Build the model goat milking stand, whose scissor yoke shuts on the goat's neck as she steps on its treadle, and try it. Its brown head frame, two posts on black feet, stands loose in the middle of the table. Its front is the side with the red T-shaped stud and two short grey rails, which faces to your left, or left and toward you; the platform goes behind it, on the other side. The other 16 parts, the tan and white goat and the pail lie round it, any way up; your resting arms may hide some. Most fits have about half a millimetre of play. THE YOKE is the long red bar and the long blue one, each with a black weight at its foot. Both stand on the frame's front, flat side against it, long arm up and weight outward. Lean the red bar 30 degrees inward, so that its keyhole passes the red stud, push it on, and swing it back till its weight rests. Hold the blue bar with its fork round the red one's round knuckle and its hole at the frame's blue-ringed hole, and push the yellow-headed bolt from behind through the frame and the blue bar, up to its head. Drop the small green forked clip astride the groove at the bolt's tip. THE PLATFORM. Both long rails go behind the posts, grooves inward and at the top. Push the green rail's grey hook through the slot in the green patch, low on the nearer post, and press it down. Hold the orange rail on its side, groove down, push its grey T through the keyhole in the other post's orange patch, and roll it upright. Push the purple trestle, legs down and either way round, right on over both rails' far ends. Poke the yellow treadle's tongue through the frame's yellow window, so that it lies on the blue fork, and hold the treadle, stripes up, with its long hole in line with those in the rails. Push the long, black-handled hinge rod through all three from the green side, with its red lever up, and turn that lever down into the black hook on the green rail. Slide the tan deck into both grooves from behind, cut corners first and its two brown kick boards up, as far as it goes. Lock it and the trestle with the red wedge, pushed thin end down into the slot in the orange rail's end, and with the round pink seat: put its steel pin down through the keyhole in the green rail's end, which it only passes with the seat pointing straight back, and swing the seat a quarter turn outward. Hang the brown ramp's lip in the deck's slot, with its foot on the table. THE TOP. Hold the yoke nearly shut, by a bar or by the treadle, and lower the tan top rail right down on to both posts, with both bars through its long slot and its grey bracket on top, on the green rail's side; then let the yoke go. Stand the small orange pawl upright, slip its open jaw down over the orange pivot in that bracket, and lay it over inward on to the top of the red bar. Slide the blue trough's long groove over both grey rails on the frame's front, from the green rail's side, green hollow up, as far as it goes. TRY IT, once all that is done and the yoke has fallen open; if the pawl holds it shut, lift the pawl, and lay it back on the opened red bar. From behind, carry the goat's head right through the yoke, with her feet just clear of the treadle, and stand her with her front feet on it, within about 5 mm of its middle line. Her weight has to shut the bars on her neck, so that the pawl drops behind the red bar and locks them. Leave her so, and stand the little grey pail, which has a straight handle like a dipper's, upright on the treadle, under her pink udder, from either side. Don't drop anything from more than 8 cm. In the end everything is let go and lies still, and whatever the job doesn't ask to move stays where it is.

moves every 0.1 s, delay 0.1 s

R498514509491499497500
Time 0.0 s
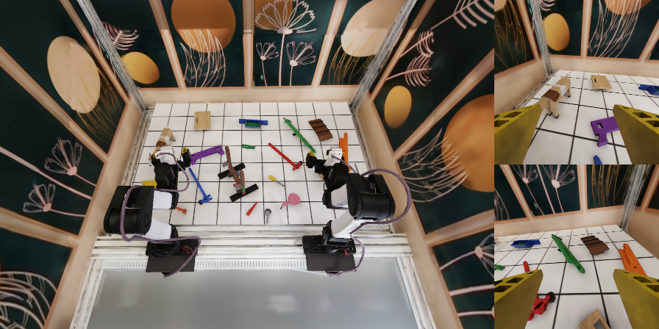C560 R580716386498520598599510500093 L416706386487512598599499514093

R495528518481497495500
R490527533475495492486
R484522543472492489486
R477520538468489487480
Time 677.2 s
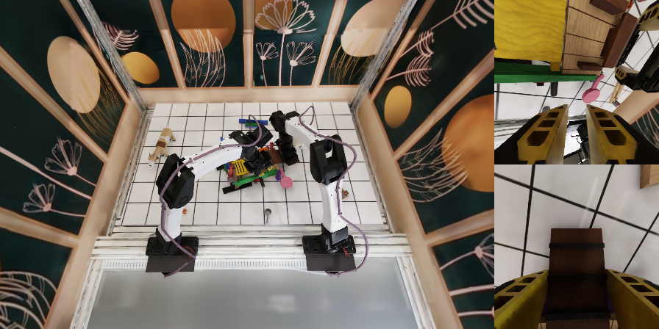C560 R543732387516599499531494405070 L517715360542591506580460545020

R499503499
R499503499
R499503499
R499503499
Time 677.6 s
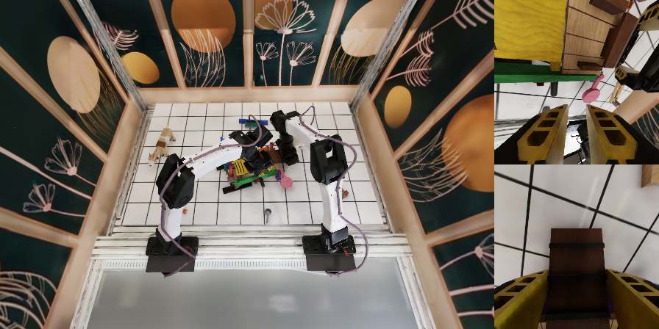C560 R542732387515599499531494405070 L517715360542591506580460545020

R499503500
R499502500
R499502500
R499502500
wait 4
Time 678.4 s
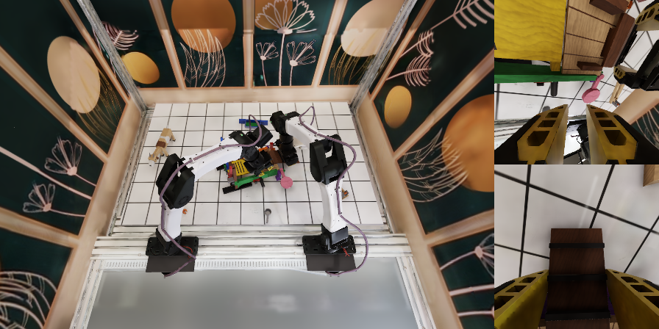C560 R542733387515599498531494405070 L517715360542591506580460545020

hold
R499502501
R498505502501500501490
R499508501
R500510500500500501490
R500509499
R500507500
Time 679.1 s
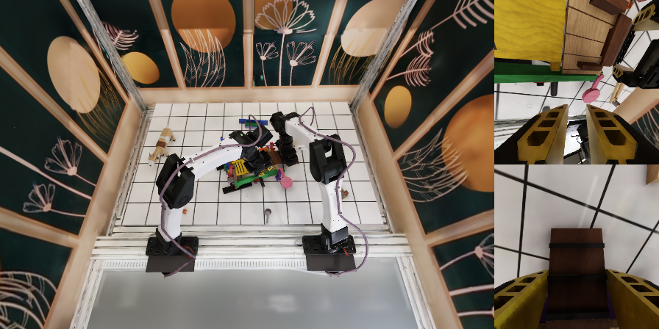C560 R542734387515599498531493405070 L517715360542591506580460545020

R500505500
R500505500
R500505500
R500505500
R500504500
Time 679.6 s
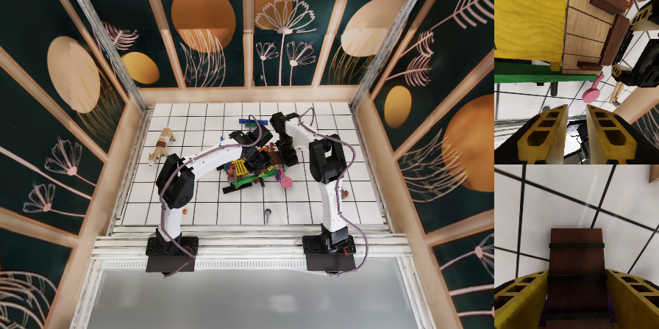C560 R542735387514599498531493405070 L517715360542591506580460545020

R500502500
hold
hold
hold
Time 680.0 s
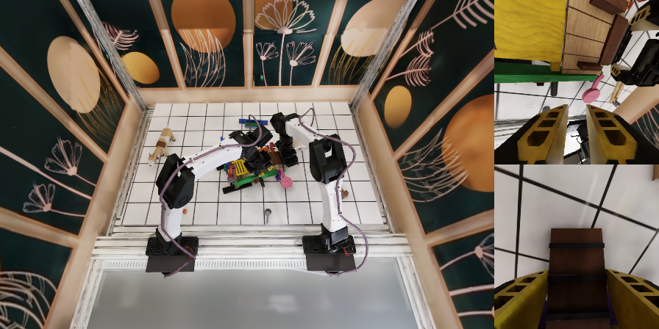C560 R542736387513599498531493405070 L517715360542591506580460545020

R500501500
R499501499
hold
R498501499
R498501499
R498501499
R498501499
R498501499
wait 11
R499501498500500499514
R500500497499500499511
R500495494498500498509
R500486495498501498500
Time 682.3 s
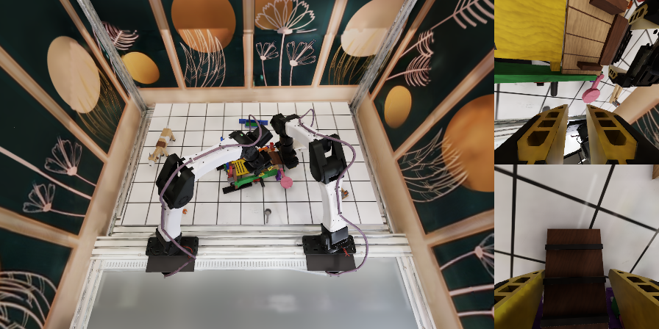C560 R543737386514599497531492405081 L517715360542591506580460545020

R497476499500501499500
R494465503501500500500
R494467504
R495474500
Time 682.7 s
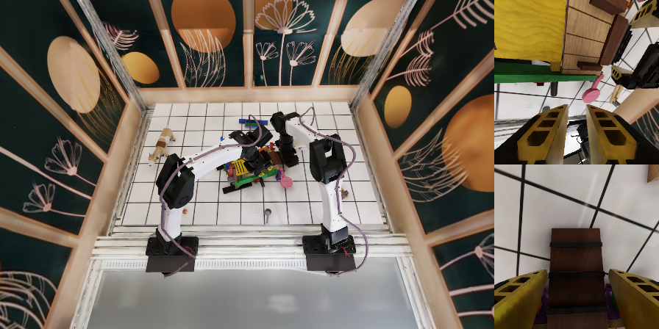C560 R542733387513599498531494405080 L517715360542591506580460545020

R498484493
R499487493
R498487495
R498487495
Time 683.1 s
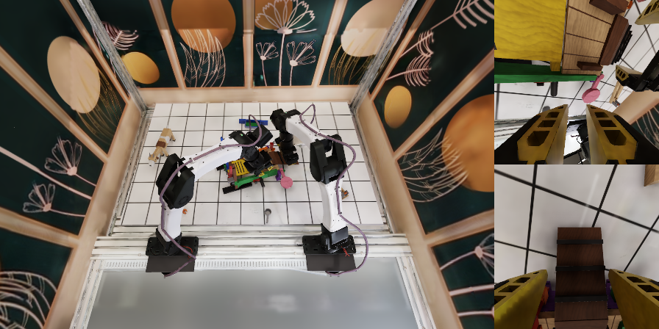C560 R542731388513599498531494405080 L517715360542591506580460545020

R498488496
R499491497
R500494498
R501496499
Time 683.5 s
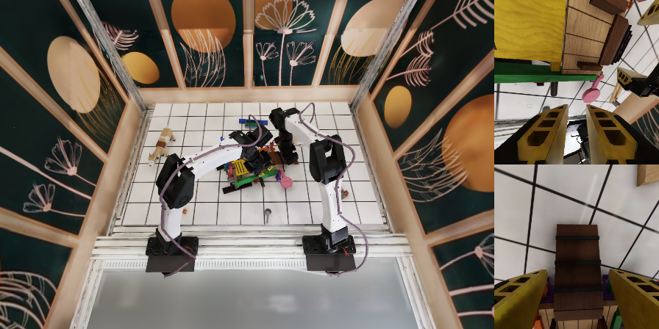C560 R541729387514599497531493405080 L517715360542591506580460545020

R501497500
R500497501
R500497502
R500497502
R500497502
R500497502
R500498502
R500498501
R500498501
R500498501
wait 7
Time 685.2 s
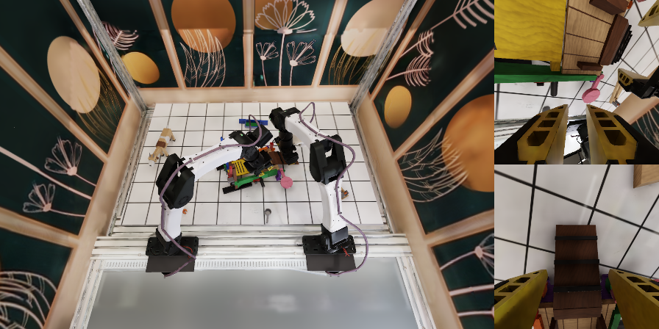C560 R541728386514599497531492405080 L517715360542591506580460545020

hold
hold
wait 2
L494489493497500503500
L488478487493501506500
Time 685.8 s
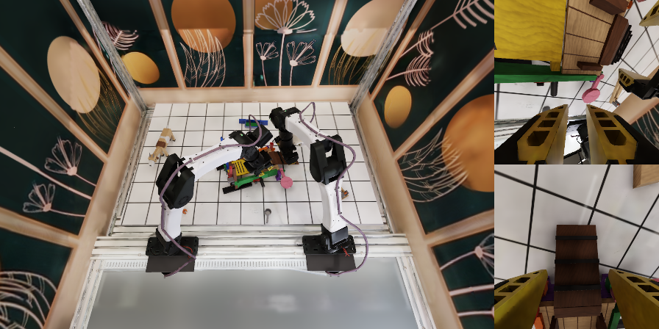C560 R541728387514599497531493405080 L517715360542591505580461545020

R502500496499500499500 L487455490494504503500
R503500492497500498500 L486440492494506499500
R501485490495497499500 L474442500496509491493
R499471487492493499500 L461450510497510486493
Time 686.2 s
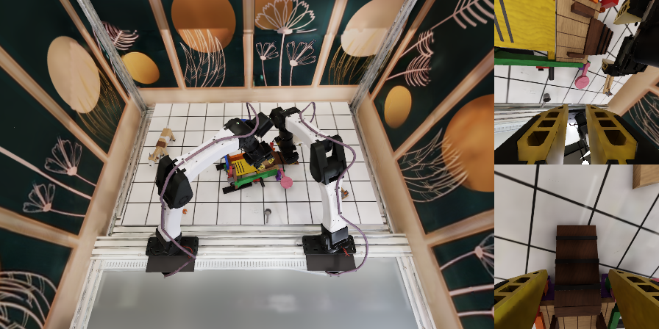C560 R541728386514599497531493405080 L516696361545589505580457542019

R510457492493484505500 L445463513500510482493
R522453494494476510500 L441459512504511477500
R546468490494467515495 L440460505511512473500
R564478492497462518495 L441463503516512471500
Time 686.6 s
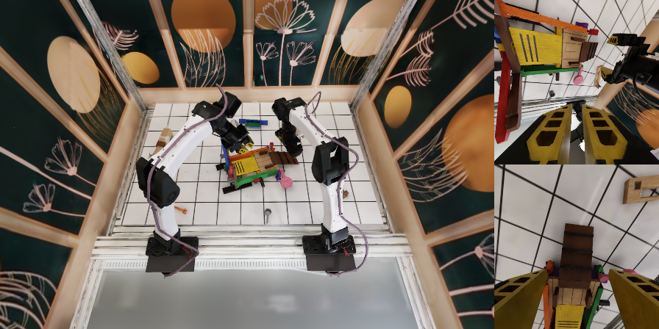C560 R544714387510600499545495411079 L497683369559581504573445540010

R572489483500456518494 L440478503523511471500
R565498479504451519500 L441487507530510471500
R554503477510447518500 L448510506530507476500
R548503477515446518500 L456525505529504480500
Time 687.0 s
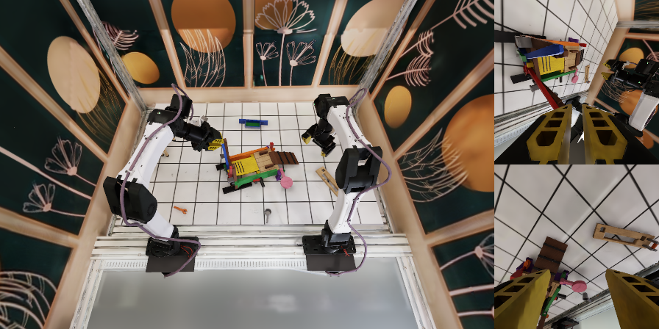C560 R571707379497600499572501431073 L472679371576563515557423529010

R543504475521446515495 L471546503524502486500
R539504475526446513495 L481558503520501489500
R533507473530446508500 L496562503516500492500
R530508474533446505500 L505563504514498494500
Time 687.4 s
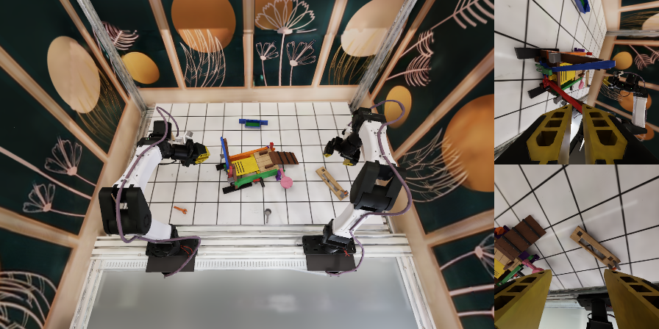C560 R590708365483598507593518469068 L461698369582552525547415522010

R525511476537447499500 L519549507513499495500
R523513478539448494500 L527538510512498495500
R521520482540450487500 L530525510509500496500
R521525487541451481500 L526521506505500496500
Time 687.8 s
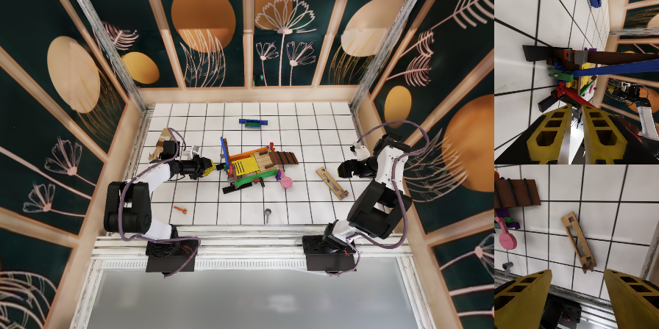C560 R600711352478594525597518516068 L465716367583548528545412517010

R511540504533465484500 L515513503502500497500
R502552519524479489500 L508510499500500498500
R489548523514488498500 L503508498
R482538519508492504500 L502509497
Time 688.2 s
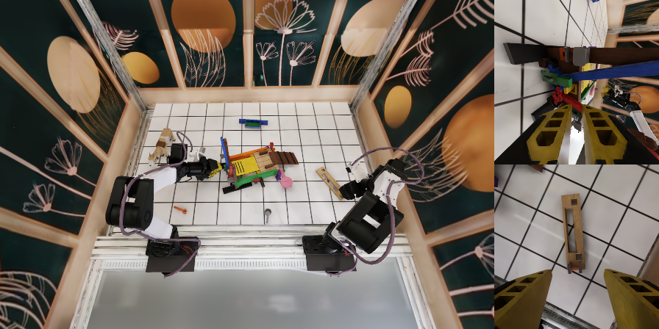C560 R603725346481591538589500545068 L470719368584546529543411514010

R487521517506495505500 L502509496
R491513513506497505500 L502509496
R494507511505499505500 L502509496
R493507509505499506500 L502509496
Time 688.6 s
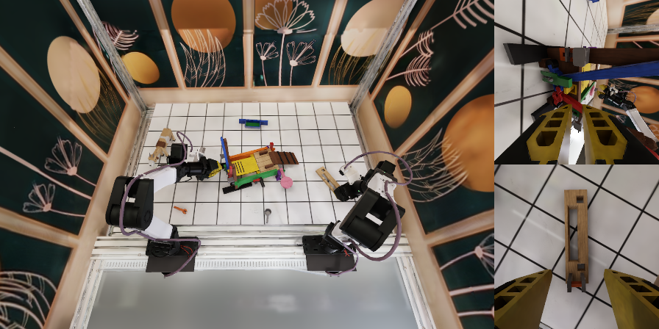C560 R601731348481590539587497550068 L470719368584546529543411514010

R492507507504499507500 L502508497
R492507507504499507500 L501505498
R492506506503499506500
R495502505503500504500
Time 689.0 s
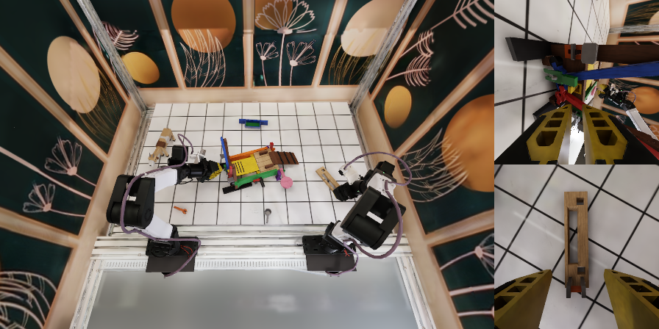C560 R600732349478589540587498550068 L470721367584546528543411516010

R497500504502500503500
R498500502
hold
hold
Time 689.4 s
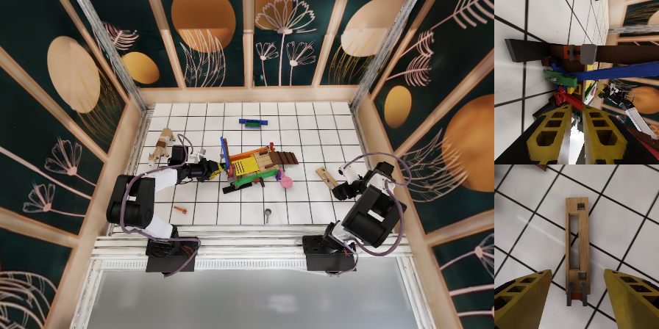C560 R599733351476587543587500550068 L470721367584545529543411515010

hold
hold
R502505505501501498500
R504510511503501497500
R502515511503501497500
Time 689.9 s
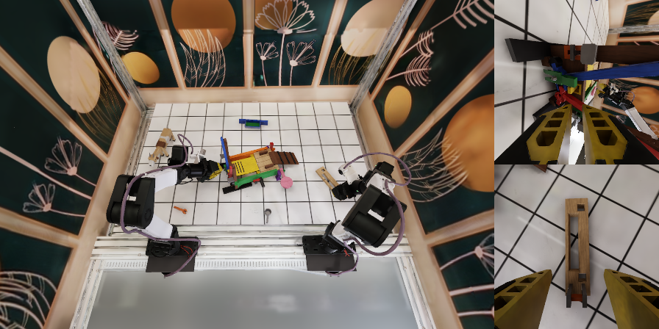C560 R599733352476587543587500550068 L470721367584545529543411515010

R501517509502501498500
R500514507
R500510506500500498500
R501508506
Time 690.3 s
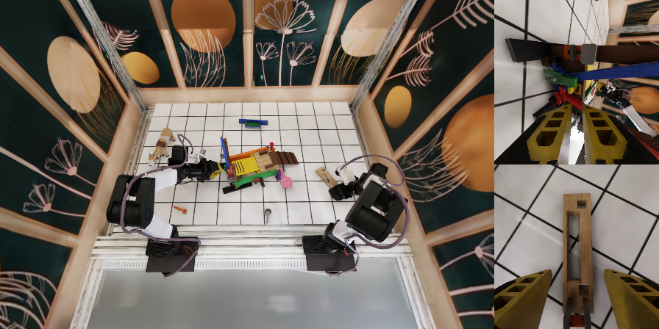C560 R597738353475586544587500550068 L470721367584545529543411515010

R501507505
R501507503
R500507500499500498500
R502506499
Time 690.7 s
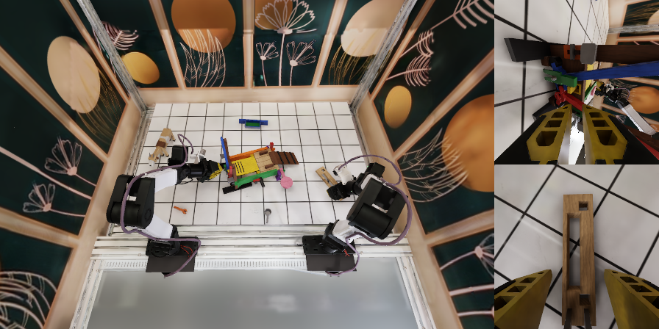C560 R596740355475586544586500550068 L470721367585545528543411515010

R503504499
R503503500
R503502499
R503502499
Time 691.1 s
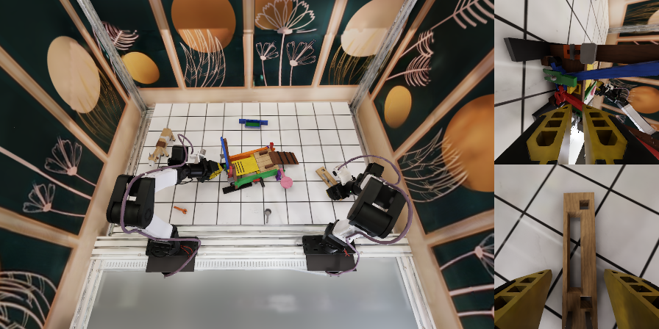C560 R596741355475586544586500550068 L470721367585545528543411515010

R503502499
R503502499
R503502499
R502502499
R501502499
hold
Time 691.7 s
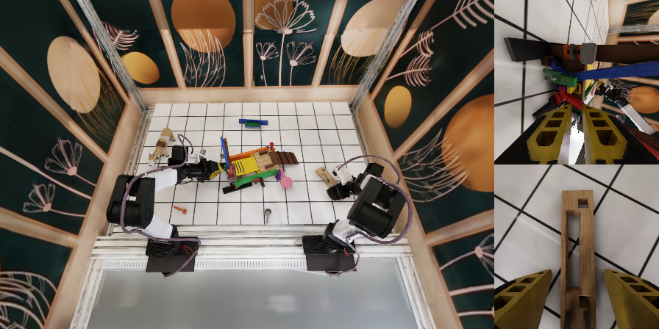C560 R596741354476587543586499550068 L470721367585545528543411515010

hold
hold
hold
R500499500500500501460
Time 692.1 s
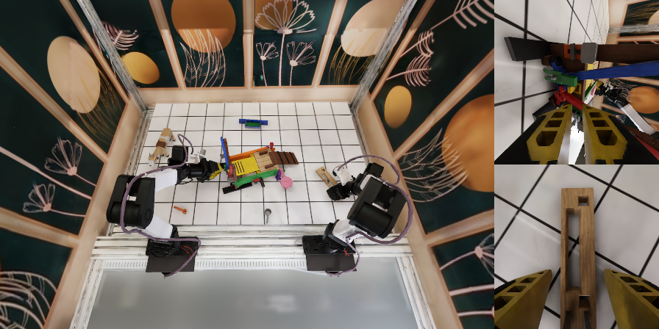C560 R597742354476587543586499550068 L470721367585545528543411515010

R500499500500500501460
R500499500500500501460
R500499500500500500460
R500499500500500501460
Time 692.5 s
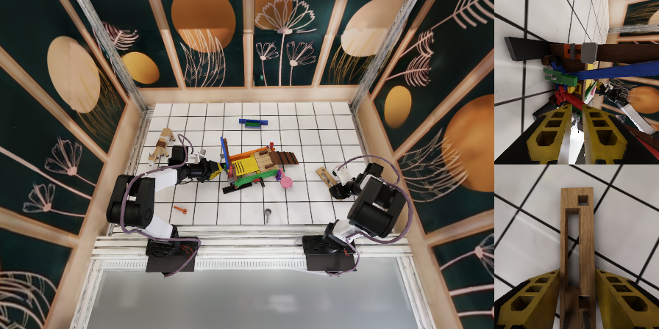C560 R597742354476587543586499550042 L470721367585545528543411515010

R500499500500500501460
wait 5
R500499502
R500499502
R500499502
hold
hold
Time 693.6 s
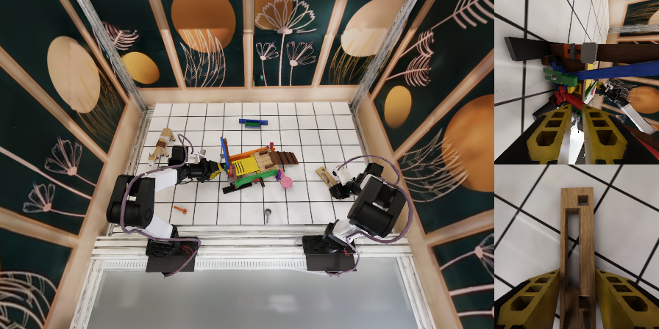C560 R597742354476587543586499550042 L470721367585545528543411515010

hold
R497494497498500501490
R494489492496500503490
R497478496499500501490
R502469502502500499490
R502472503504500498490
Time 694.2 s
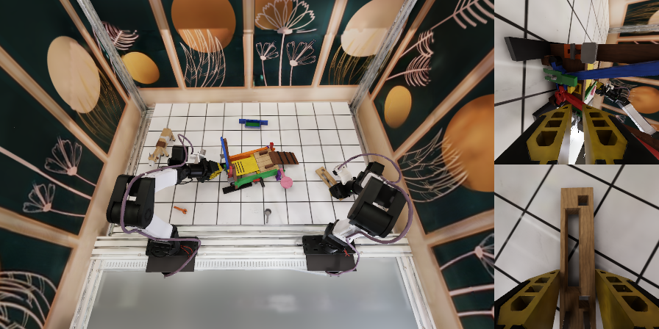C560 R596740354475588541586502550042 L470721367585545528543411515010

R501481502503500498490
R497491497
R497494496
R498494497
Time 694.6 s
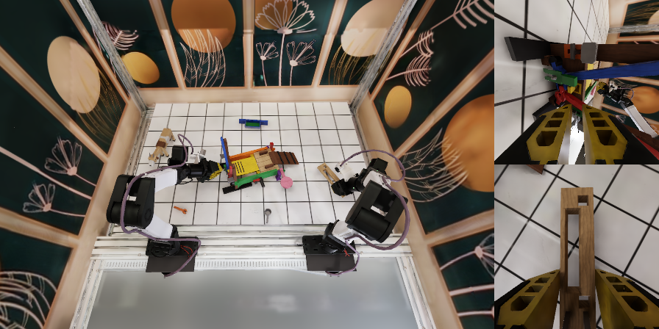C560 R597735355476587543586499550042 L470721367585545528543411515010

R499493498
R499494499
R500497499
R500499499
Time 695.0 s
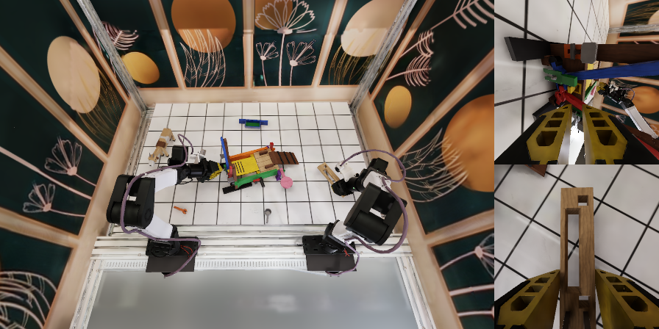C560 R597734355476587543586499550042 L470721367585545528543411515010

hold
hold
hold
R496488494496500503490 L505499504502500500500
R492476488491501505490 L509498509503500499500
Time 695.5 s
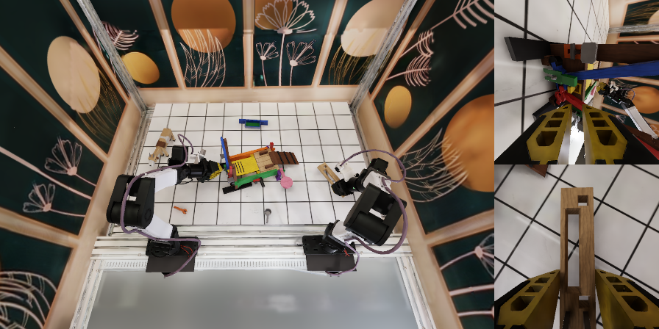C560 R596734354476587543586499550042 L470721367585545528543411515010

R494451493491502505490 L513499510504500499500
R498434499492503503490 L514498513504499499500
R496428502490505502490 L514496514505499499500
R490430501487506502490 L514496515505498499500
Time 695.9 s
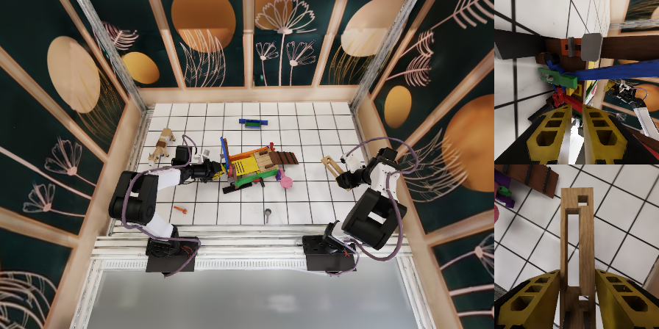C560 R597720356475588541587502549042 L474723366586545526542411514010

R481439504483508501490 L510498514505498499500
R477446509480510499490 L506499513505498500500
R467462520480511496490 L502501513505497500500
R462473528481512494490 L501502511504497500500
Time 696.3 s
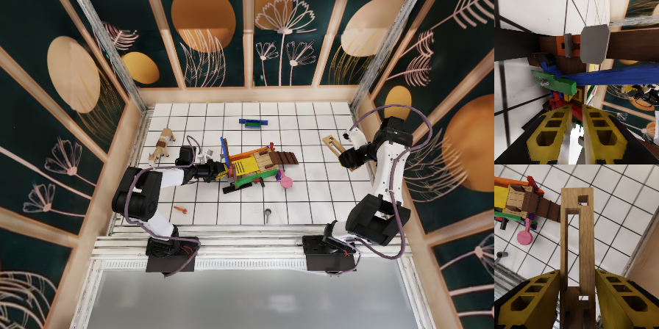C560 R591690364477589539588502548042 L477724367586544525542410513010

R453486531485514492490 L501505509503497500500
R450492533488516491490 L500507507502497500500
R446498530492517491490 L500505506501497501500
R443500529495517491490 L500502506501497501500
